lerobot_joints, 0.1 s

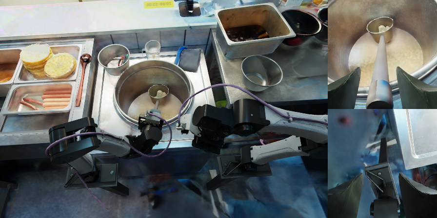R joints 78 67 73 -76 1 3, 43 -139 475, 8 35 -93, 96 -27 -1, 54. L joints -73 96 28 39 -59 -17, 227 66 330, 95 -19 -25, -23 -96 -15, 55. Camera -171 20 1152, 48 -2 -88, -6 -100 -2
{"right_j1.pos": 77.7, "right_j2.pos": 66.5, "right_j3.pos": 73.4, "right_j4.pos": -75.9, "right_j5.pos": 0.6, "right_j6.pos": 3.2, "right_grip.pos": 62, "left_j1.pos": -73.4, "left_j2.pos": 95.7, "left_j3.pos": 27.9, "left_j4.pos": 38.6, "left_j5.pos": -58.7, "left_j6.pos": -16.7, "left_grip.pos": 63}

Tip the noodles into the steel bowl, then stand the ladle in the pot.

{"right_j1.pos": 77.7, "right_j2.pos": 66.5, "right_j3.pos": 73.4, "right_j4.pos": -75.9, "right_j5.pos": 0.6, "right_j6.pos": 3.2, "right_grip.pos": 64, "left_j1.pos": -74.0, "left_j2.pos": 96.5, "left_j3.pos": 27.6, "left_j4.pos": 40.2, "left_j5.pos": -59.4, "left_j6.pos": -18.4, "left_grip.pos": 64}
